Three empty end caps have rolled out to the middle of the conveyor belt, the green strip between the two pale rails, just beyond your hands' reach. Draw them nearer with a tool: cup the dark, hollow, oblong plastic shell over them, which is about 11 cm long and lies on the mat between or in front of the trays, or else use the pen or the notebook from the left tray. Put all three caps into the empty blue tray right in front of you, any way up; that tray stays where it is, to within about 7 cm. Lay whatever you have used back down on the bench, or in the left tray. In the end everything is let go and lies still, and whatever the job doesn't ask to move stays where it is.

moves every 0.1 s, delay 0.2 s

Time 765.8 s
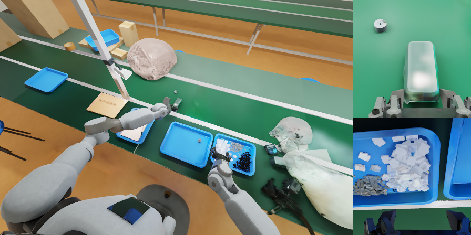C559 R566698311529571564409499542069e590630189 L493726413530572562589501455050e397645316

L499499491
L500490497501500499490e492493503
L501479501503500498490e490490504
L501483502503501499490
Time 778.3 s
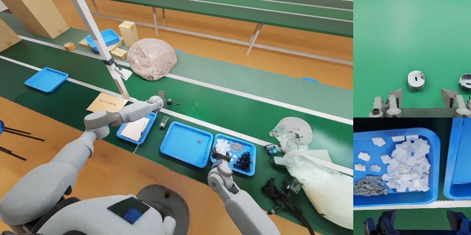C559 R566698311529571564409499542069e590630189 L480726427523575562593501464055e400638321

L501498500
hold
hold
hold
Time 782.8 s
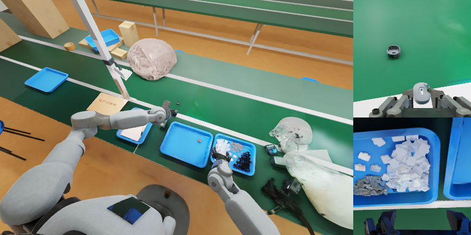C559 R566698311529571564409499542069e590630189 L498716390535576555584501446024e387634320

L510499471500505500490
L514500463500506500490
L509500476500504500490
L509500476500504500490
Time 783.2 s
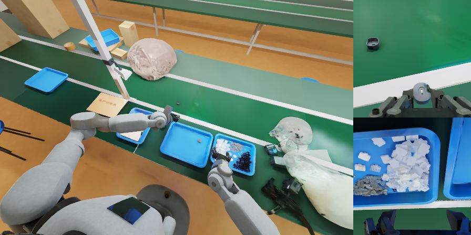C559 R566698311529571564409499542069e590630189 L501716379538575553581501441024e386635319

L511499471500505500490
L514500462500506499490
L509500476500504499490
L510502475499504500490e503498502
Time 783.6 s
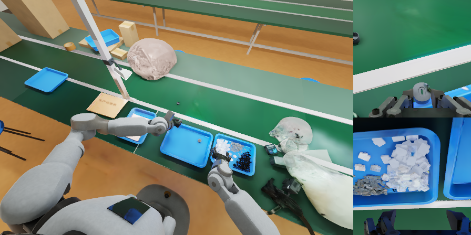C559 R566698311529571564409499542069e590630189 L505715369541575551577501436024e386636319

L512501471500505500490e505499502
L516500464500506500490
L512507470500505500490
L509514476500503500490
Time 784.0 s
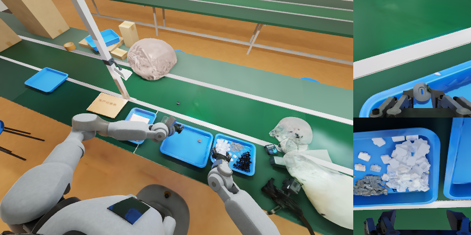C559 R566698311529571564409499542069e590630189 L509716360544575549574501432024e386636319

L506516481
L506512485500502500490
L503508492
L501508496
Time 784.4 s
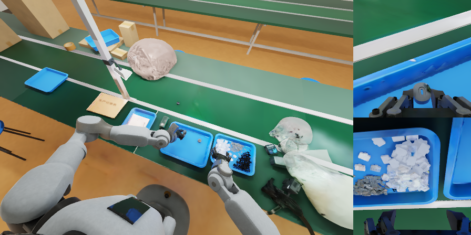C559 R566698311529571564409499542069e590630189 L512720351546575547571501429024e389639318

L502508496
L502509495
L502508496
L502507497
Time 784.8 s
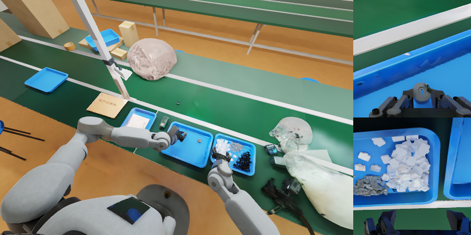C559 R566698311529571564409499542069e590630189 L513724349546575547570501429024e390641317

L501507497
L501506497
L501506497
L501504498
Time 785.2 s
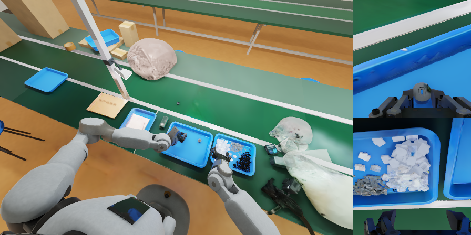C559 R566698311529571564409499542069e590630189 L513726348546575547570501429024e390642317

L501503498499500500519
L501501499500500499519
L501501499500500499517
L500501499500500500505
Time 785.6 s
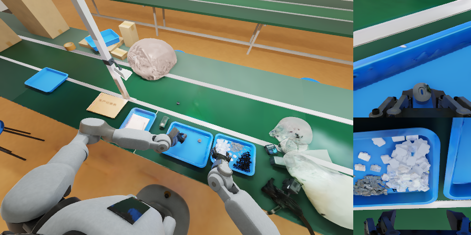C559 R566698311529571564409499542069e590630189 L513727348546575547570501429032e391642317

hold
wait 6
L500488507
L498476513
L497471527500498499512
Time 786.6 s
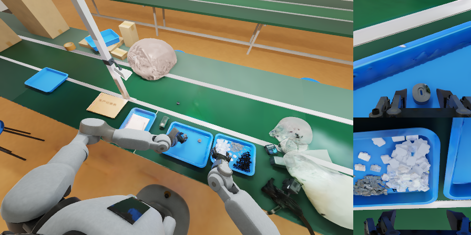C559 R566698311529571564409499542069e590630189 L513727347546576546570501429042e390641317

L495476532500497499512
L494480534501497500509
L493488537501495500500
L493495538500494500500
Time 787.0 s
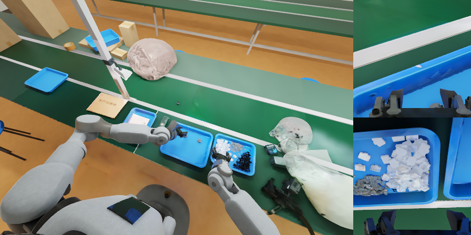C559 R566698311529571564409499542069e590630189 L512718356545576547572500431053e389638319

L492500539500494500500
L496498526500497500500
L495499526500497500500
L495500532500495499500
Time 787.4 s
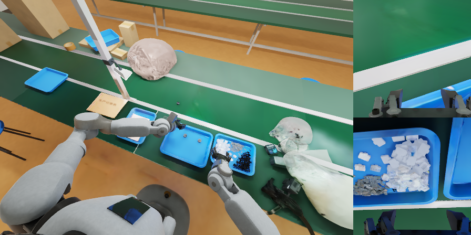C559 R566698311529571564409499542069e590630189 L509717370542576550577501436054e389635320

L492500540501494500500
L495499527501496500500
L495500527500496500500
L496503532500496499500
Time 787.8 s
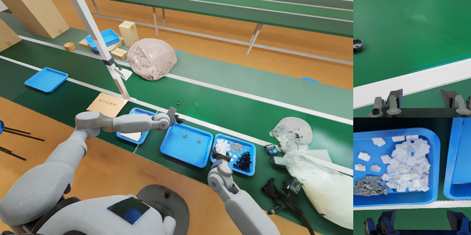C559 R566698311529571564409499542069e590630189 L506717383538576553581501441054e391635321

L493503540500495499500
L493502527500496500500
L494502527501496500500
L495506531500496500500
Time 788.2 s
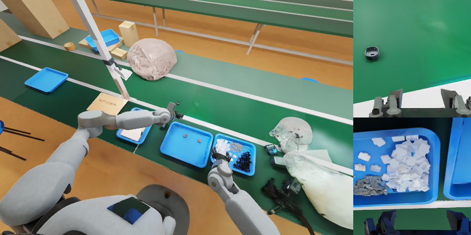C559 R566698311529571564409499542069e590630189 L504719393536576555583500445054e394635322

L492507538500495500500
L492503528501497500500
L493503526501497500500
L495504527500497500500
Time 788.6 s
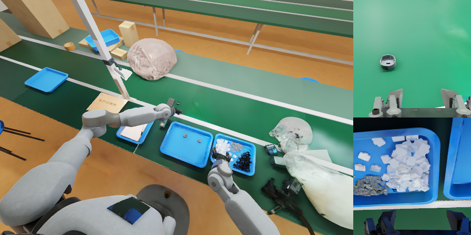C559 R566698311529571564409499542069e590630189 L502722404533576556586500449054e399635323

L494504528500496500500
L493504524501497500500
L495503518501498500500
L496502514e509494503
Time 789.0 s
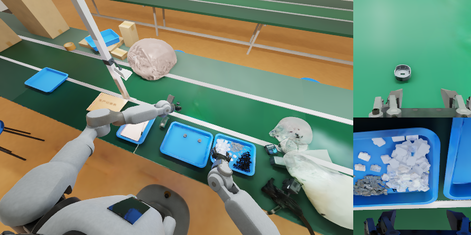C559 R566698311529571564409499542069e590630189 L500724413531575558588500452054e403635323

L497500513500498500500e509493504
L497499512
L499499509
L498500508
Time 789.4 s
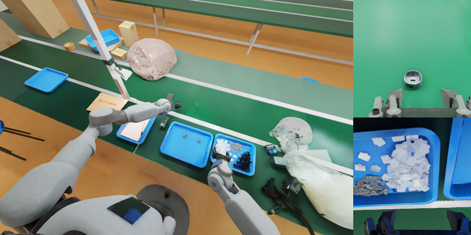C559 R566698311529571564409499542069e590630189 L499725418530575559589500454054e407633324

L498500507
L499500507500499500500
L500499507
L500498505
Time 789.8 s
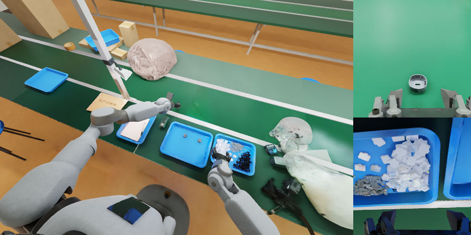C559 R566698311529571564409499542069e590630189 L498726420529575559589500455054e408633324

L499498504
L500499502
L500498502
L501498501
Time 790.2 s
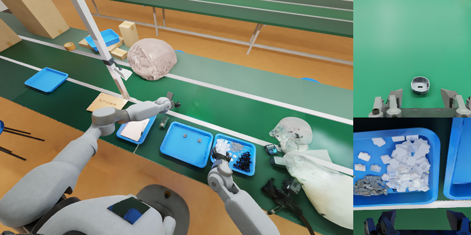C559 R566698311529571564409499542069e590630189 L498726422529576559590500456054e410633324

L500498501
hold
hold
hold
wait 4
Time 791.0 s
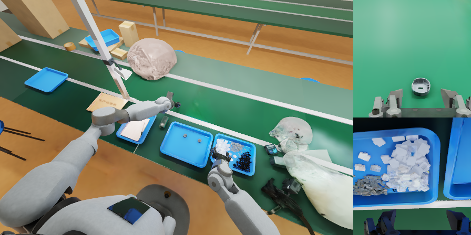C559 R566698311529571564409499542069e590630189 L498726422529575559590500455054e410633324

L503505505
L506510511
L504509511
L499506510
L497503507501498501460
L499501502500499500460
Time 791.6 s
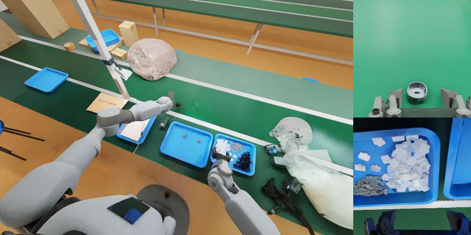C559 R566698311529571564409499542069e590630189 L500729425529576559589500455054e416634323

L500500500500500500460
L499500500500500500474
L500500500500500500474
L500501500500500500474
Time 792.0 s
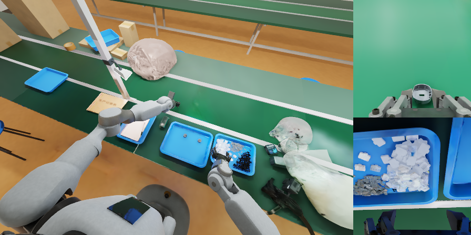C559 R566698311529571564409499542069e590630189 L500729426529575559590500455027e417634323

L501493495
L502486490
L505477484
L508472480
L510475482
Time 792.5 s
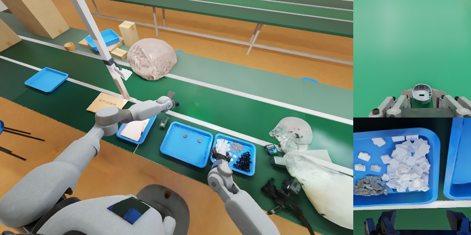C559 R566698311529571564409499542069e590630189 L498725423528576559590502456027e412633324

L510480485
L505490491
L502496497
hold
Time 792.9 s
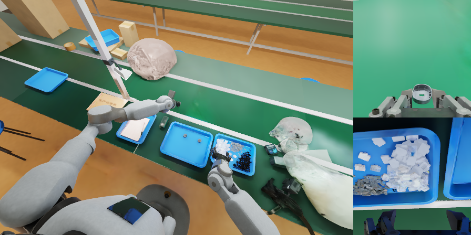C559 R566698311529571564409499542069e590630189 L501718418529575559590501455027e406631325

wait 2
L500499485500501500490
L499499471500503500490
L502501460499505500490
L504501458499505500490
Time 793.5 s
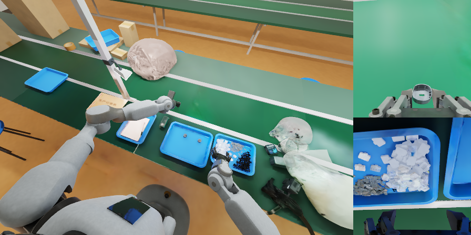C559 R566698311529571564409499542069e590630189 L500716413529575559589501454027e402631325

L504500459500505499490
L503501471500504499490
L502501472500504500490
L501500467500504500490
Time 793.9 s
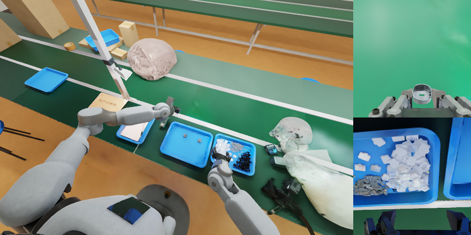C559 R566698311529571564409499542069e590630189 L501716399533575557586501449027e394631323

L501502460499505500490
L502502471500504500490
L502500471500503500490
L499501466500504500490
